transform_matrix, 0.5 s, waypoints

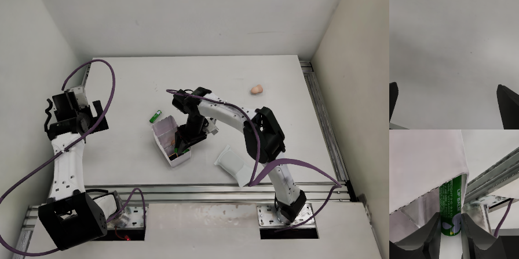R 230 81 96, -27 23 -94, -84 -52 12, 18. L 280 402 188, 65 23 -73, 30 -95 -3, 90. Camera -175 21 939, 50 0 -86, -1 -100 -1
right matrix: 0.461 -0.845 -0.272 0.230 -0.823 -0.521 0.225 0.081 -0.332 0.120 -0.936 0.096; gripper: 0.018
left matrix: 0.699 0.305 0.647 0.280 0.203 -0.952 0.229 0.402 0.686 -0.029 -0.727 0.188; gripper: 0.090

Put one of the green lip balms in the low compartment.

right matrix: 0.471 -0.852 -0.226 0.232 -0.801 -0.521 0.294 0.085 -0.369 0.043 -0.929 0.098; gripper: 0.000
left matrix: 0.696 0.306 0.650 0.280 0.202 -0.952 0.231 0.402 0.689 -0.029 -0.724 0.188
